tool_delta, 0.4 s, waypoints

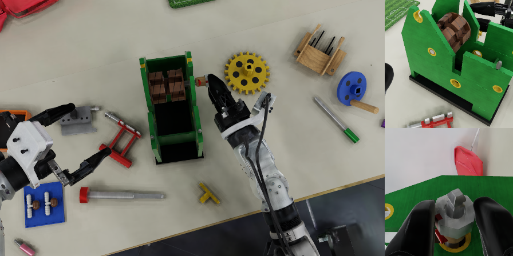R 36 713 274, -46 -2 89, 1 100 3, 25. L -167 606 153, 72 32 61, 64 0 -76, 81. Camera 835, 0 97 25, 100 0 0

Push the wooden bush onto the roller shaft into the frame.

R495501502500501500475 L500500500500500500501
